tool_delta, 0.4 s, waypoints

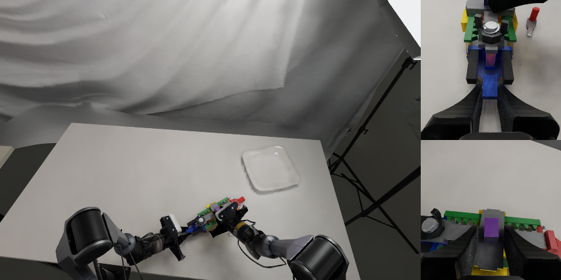R 57 842 333, -48 56 67, 80 -2 60, 30. L -66 886 268, 69 58 43, 52 0 -85, 18. Camera 919, 2 77 64, 100 -3 0

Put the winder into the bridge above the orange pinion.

R522501465500496497503 L501500500500499500485
